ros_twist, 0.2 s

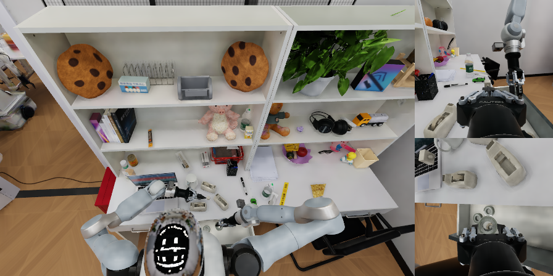R 250 -175 45, 5 52 -85, 5 -86 -51, 49. L 384 -88 159, -12 -96 -26, -99 12 0, 3. Camera -108 -64 1288, 65 -4 -75, -4 -100 2

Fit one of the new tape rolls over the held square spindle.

right_twist: {linear: {x: 0.088, y: 0.002, z: 0.133}, angular: {x: 0.68, y: -0.10, z: 0.04}}
right_gripper: {position: 0.007}
left_twist: {linear: {x: 0.000, y: 0.000, z: 0.000}, angular: {x: 0.00, y: 0.00, z: 0.00}}
left_gripper: {position: 0.000}
